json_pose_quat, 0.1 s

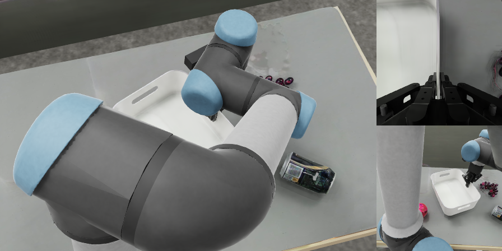R 377 -294 88, 0 11 -99, 11 -99 -11, 4. Camera -56 24 1050, 40 -23 -89, -50 -87 0
{"arm": {"position": [0.377, -0.294, 0.088], "rotation": [0.055, -0.997, -0.053, -0.001], "gripper": 0.004}}

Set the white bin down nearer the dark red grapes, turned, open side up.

{"arm": {"position": [0.376, -0.293, 0.077], "rotation": [0.057, -0.997, -0.060, 0.003], "gripper": 0.000}}
